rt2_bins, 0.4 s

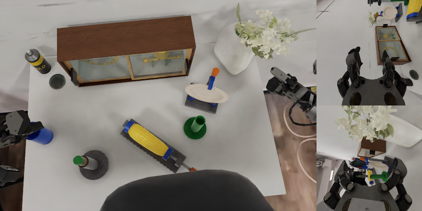R 476 -356 232, 77 61 -16, 8 -35 -93, 119. L 368 325 300, 34 -94 0, 0 0 -100, 60. Camera 188 12 975, 28 -3 -96, -9 -100 0

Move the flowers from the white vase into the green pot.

0 144 91 143 160 143 125 0 128 128 128 128 128 128 128
